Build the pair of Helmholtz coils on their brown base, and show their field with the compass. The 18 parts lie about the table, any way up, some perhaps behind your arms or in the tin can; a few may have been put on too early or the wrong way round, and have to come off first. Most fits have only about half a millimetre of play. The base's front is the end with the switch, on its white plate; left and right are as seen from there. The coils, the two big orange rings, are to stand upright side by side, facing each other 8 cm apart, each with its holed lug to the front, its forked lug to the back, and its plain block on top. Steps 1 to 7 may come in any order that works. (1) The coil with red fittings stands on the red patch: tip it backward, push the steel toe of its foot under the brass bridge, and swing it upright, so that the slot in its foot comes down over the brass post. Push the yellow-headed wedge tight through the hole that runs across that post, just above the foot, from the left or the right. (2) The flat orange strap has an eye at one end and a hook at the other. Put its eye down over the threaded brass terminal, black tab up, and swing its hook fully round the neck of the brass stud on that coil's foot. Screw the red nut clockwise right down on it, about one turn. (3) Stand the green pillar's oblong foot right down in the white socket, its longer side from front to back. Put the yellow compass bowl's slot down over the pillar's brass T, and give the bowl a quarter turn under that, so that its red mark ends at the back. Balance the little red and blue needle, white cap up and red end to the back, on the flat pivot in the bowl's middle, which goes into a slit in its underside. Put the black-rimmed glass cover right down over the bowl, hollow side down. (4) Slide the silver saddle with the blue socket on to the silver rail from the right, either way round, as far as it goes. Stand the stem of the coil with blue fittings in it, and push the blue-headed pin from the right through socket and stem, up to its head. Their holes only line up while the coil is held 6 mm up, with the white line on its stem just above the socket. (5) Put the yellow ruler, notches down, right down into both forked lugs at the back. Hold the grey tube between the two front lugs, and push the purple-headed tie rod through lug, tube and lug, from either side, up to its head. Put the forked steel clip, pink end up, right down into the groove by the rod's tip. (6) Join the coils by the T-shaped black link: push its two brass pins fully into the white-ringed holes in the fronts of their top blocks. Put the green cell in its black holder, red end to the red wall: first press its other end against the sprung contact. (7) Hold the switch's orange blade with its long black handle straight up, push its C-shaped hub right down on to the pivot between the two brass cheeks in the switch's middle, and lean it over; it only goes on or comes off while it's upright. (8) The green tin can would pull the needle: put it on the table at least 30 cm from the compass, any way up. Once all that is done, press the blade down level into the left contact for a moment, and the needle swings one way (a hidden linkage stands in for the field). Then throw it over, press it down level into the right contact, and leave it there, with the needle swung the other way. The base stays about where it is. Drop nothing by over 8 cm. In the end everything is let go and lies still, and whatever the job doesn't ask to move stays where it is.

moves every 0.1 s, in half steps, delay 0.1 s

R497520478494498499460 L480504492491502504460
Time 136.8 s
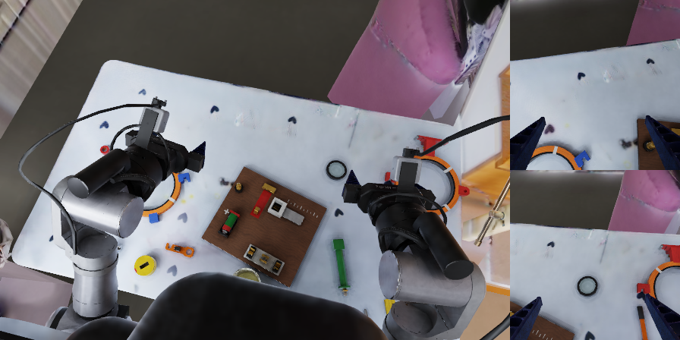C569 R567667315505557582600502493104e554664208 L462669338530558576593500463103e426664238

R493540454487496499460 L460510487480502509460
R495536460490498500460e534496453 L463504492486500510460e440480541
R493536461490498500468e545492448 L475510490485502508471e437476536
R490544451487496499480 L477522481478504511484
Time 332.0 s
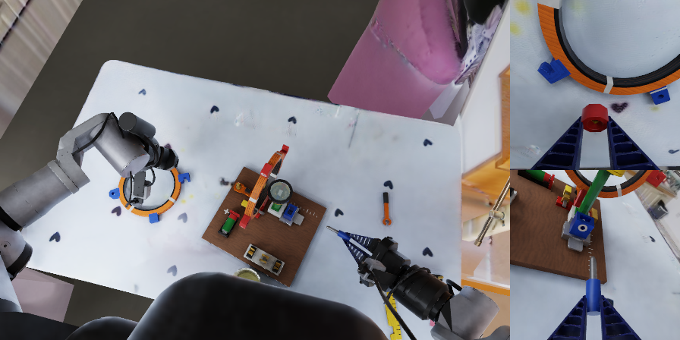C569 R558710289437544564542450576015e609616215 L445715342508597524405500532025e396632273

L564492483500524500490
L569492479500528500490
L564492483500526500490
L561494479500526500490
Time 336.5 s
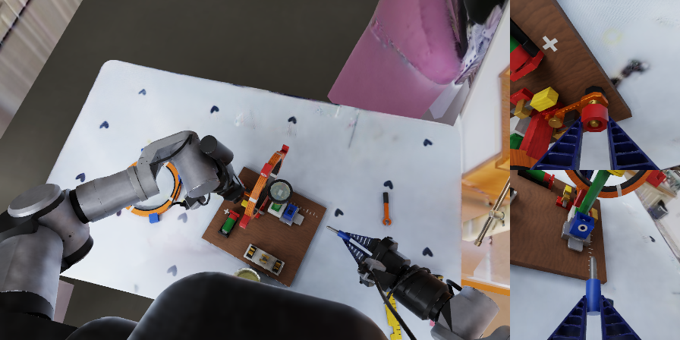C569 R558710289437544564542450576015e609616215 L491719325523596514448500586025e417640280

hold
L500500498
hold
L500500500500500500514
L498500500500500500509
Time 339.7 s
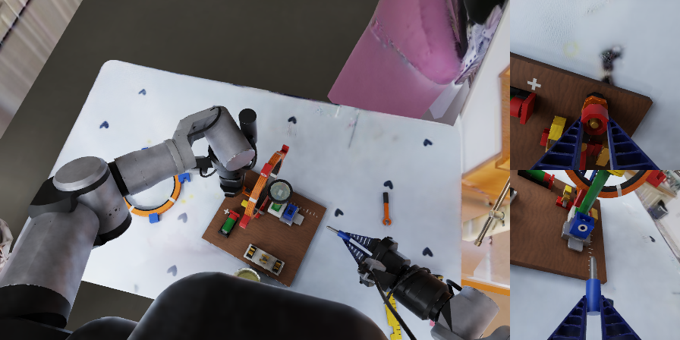C569 R558710289437544564542450576015e609616215 L491720324500600499533500594025e437632290

L500500500500598500490
L498500500500598500490
L500502500500598500490
L500506500500596500490
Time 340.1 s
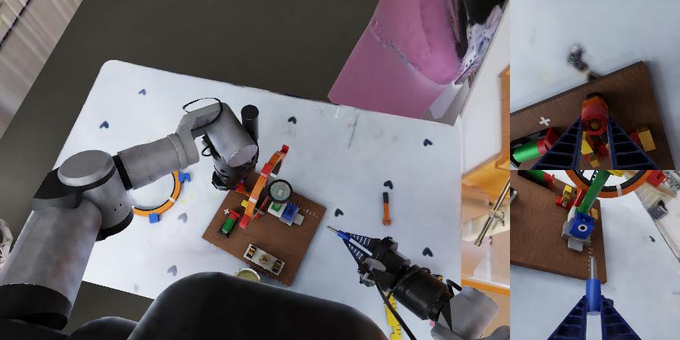C569 R558710289437544564542450576015e609616215 L491720324500600499588500547025e440629291

L500508500500598500490
L500506500502598500490
L500506500502556500490
L500502500500514502490
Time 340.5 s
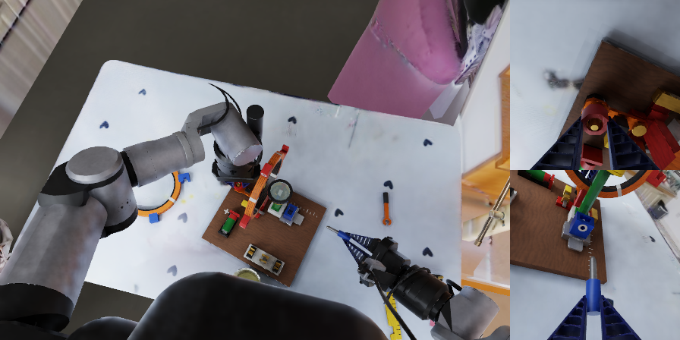C569 R558710289437544564542450576015e609616215 L491721324500600500599500488025e442628292

L500498500
L500496500
L500500500
hold
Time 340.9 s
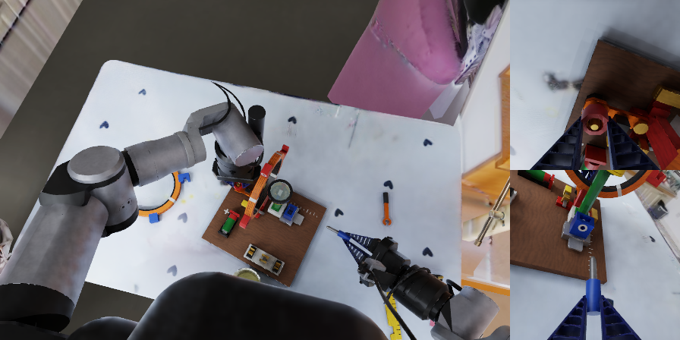C569 R558710289437544564542450576015e609616215 L491721324500600499599500487025e443627292

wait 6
L500500500500500500514
L500500500500500500511
L500500500500500500509
hold
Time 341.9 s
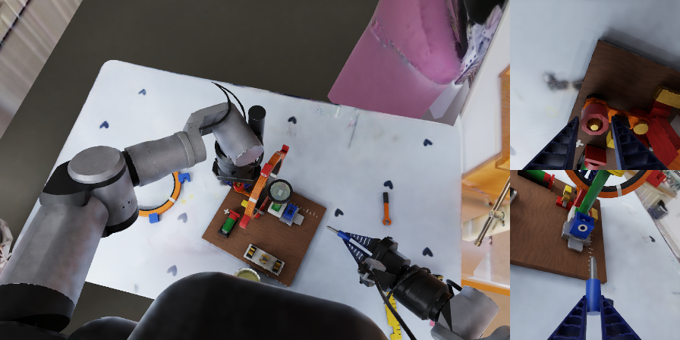C569 R558710289437544564542450576015e609616215 L491721324500600499599500487035e442628292

L500500500500456500500
L500500500500410500500
L498500500500396500500
L500500500500396500500
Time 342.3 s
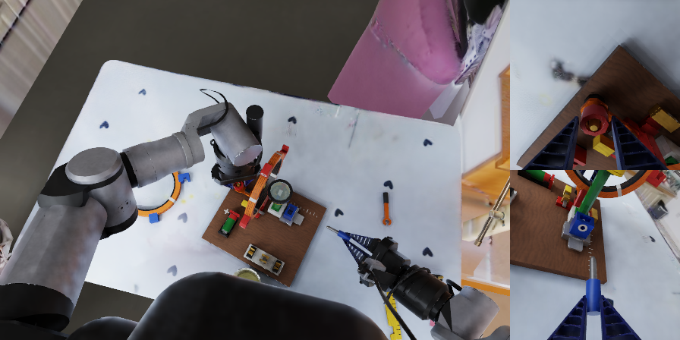C569 R558710289437544564542450576015e609616215 L491721325499600500592501539035e441629291

L500500498500396498500
L500498498500398498500
L500498498500398500500
L501498498500398500500
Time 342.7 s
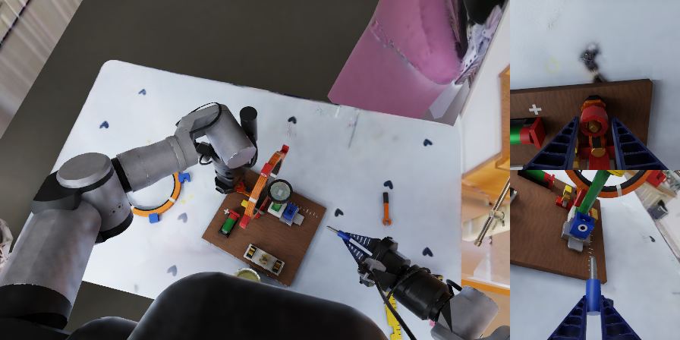C569 R558710289437544564542450576015e609616215 L491721325500600500537500593035e438631290

L501500498500398500500
L500500498500396500500
L503500495500396498500e497528480
L503500497500398498500e501530479
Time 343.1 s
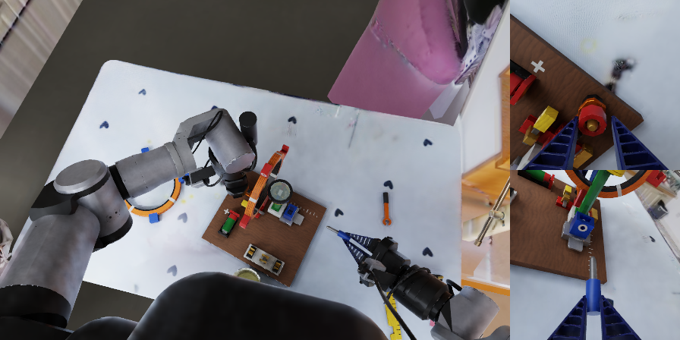C569 R558710289437544564542450576015e609616215 L490721325499600501461499592035e436635288

L505500495498442499464
L501498498500486498464
L498498500500500500475
L500500500500500500475
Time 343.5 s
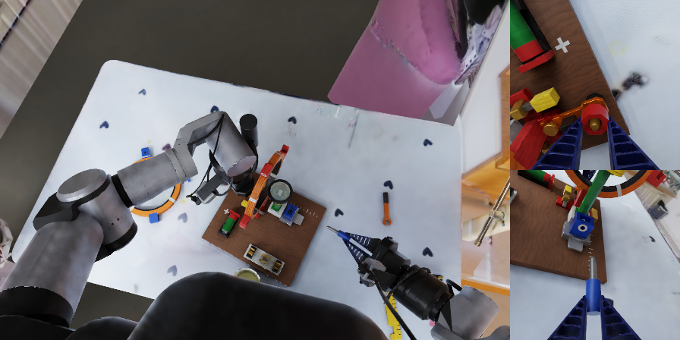C569 R558710289437544564542450576015e609616215 L491721325500600500439500579026e436637286

L500500500500500500475
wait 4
L500500500500544500490
L500502500500590500490
L498506500500602500490
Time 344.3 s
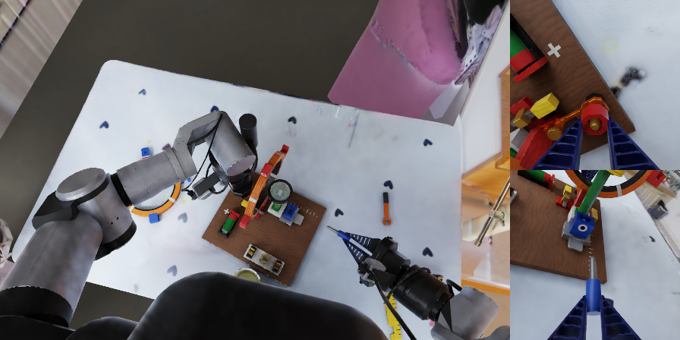C569 R558710289437544564542450576015e609616215 L491721324500600500468500595026e436636287

L498508500500602500490
L498506500500602500490
L498504500500604500490
L498500500500602500490
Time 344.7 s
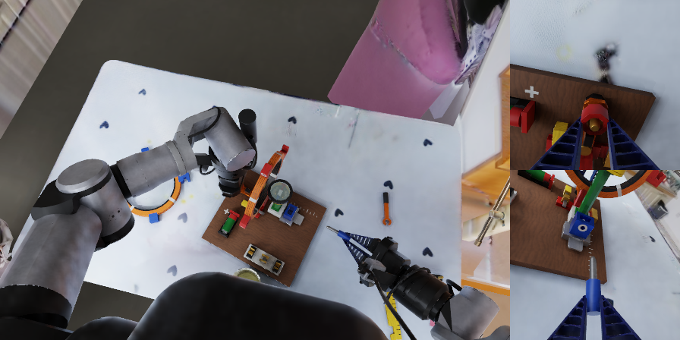C569 R558710289437544564542450576015e609616215 L491721324500600499545500590026e438633289

L499498502500602500490
L499502502500602500490
L500506502500602500490
L499508502502602501490
